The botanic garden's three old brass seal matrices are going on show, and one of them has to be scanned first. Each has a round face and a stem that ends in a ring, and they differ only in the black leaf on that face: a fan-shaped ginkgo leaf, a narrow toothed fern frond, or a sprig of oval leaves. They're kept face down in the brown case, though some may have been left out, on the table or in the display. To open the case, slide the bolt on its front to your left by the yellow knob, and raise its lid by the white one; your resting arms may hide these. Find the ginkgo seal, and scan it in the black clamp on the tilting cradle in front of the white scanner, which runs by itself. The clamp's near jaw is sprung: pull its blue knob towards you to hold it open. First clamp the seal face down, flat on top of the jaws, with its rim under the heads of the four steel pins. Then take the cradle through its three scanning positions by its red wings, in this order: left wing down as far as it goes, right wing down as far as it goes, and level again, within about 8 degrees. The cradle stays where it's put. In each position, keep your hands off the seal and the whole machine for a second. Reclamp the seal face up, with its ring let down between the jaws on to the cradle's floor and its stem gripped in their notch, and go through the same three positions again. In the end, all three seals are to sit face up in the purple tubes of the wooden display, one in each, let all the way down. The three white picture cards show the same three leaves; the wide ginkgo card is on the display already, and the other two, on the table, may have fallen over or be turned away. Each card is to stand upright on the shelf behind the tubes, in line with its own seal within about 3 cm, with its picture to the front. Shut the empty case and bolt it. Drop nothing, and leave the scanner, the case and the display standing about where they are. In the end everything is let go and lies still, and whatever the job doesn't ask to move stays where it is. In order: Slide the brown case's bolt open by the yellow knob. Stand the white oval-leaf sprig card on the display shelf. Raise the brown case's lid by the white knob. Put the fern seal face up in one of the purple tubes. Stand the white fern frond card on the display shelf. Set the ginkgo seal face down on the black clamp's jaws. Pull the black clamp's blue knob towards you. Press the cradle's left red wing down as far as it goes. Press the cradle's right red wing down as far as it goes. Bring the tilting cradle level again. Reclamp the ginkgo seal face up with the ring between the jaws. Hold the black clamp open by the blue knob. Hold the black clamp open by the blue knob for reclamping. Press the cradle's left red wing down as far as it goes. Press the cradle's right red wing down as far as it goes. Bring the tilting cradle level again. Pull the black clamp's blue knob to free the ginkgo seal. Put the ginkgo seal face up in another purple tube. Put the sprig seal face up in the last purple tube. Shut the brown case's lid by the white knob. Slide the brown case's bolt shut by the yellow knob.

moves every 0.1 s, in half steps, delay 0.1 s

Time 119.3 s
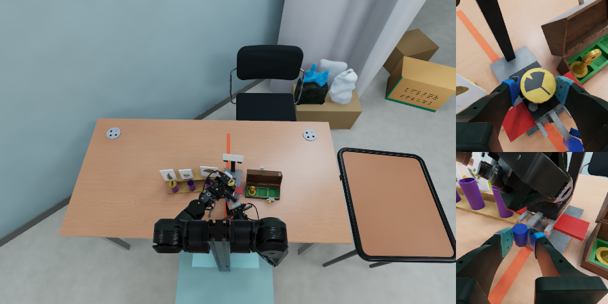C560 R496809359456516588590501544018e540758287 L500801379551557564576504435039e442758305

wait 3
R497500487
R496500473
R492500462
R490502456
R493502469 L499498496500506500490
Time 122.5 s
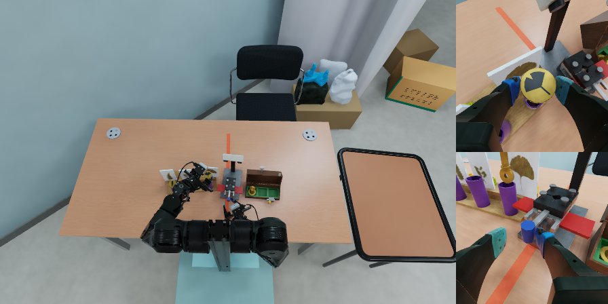C560 R495809356454517587589501547034e541757286 L473790384550559564579500438039e426753303

R553486485482520497512
R556480511477528498507
R550482529475530498500
R547480539476530496500
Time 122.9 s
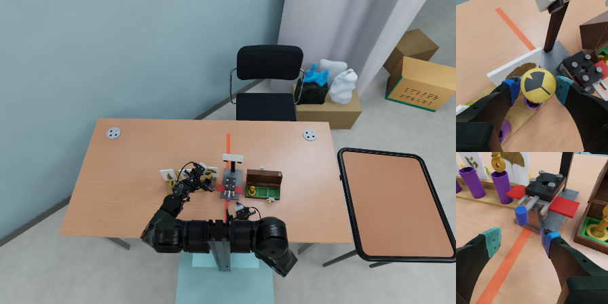C560 R501807352462532587592506538045e547754279 L473790384550558564579500438039e426753303

R549480538475530495500
R550482536473530496500
R548480536475530498500
R549480538473528496500
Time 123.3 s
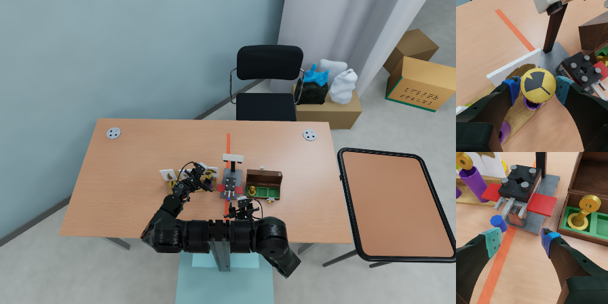C560 R508806356478554581598509520045e549753279 L474789384550558564578500438039e426753303

R549478540473528496500
R550476542476530496500
R546478540476530496500
R545478538475530498500e476514530
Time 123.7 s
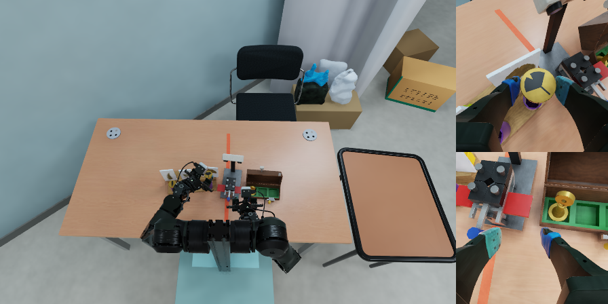C560 R515804359493571570600507503045e549754283 L474789384551558564578500438039e426753303

R542476538477528498500e469516528
R526482528487522503500
R523484525490520503500
R525488521486520501500
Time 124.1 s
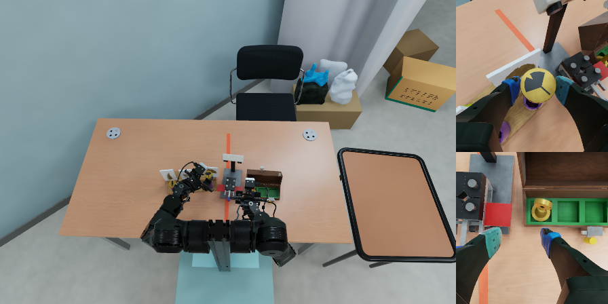C560 R519802363501580560600504492045e546756287 L474789384551558564578500438039e426753303

R524484527490520500500e469510523
R522486523491518502500e462512513
R514494514488516505500
R518494516488516502500
